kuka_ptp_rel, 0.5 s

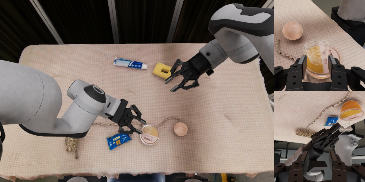R joints -24 16 16 -122 39 92 -11, 429 -144 214, -44 74 -50, -86 -51 -1, 32. L joints 21 16 -37 -151 -67 125 114, 280 -21 93, -36 -79 -50, -91 42 -1, 33. Camera 157 -12 828, 37 1 -93, 1 -100 -1

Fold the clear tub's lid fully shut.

R: PTP_REL {A1 -2.46, A2 4.56, A3 -2.50, A4 10.70, A5 -3.61, A6 -7.40, A7 0.72}
R: GRIP(84.9)
L: PTP_REL {A1 -2.33, A2 5.52, A3 0.09, A4 1.72, A5 1.95, A6 2.94, A7 1.43}
L: GRIP(0.2)
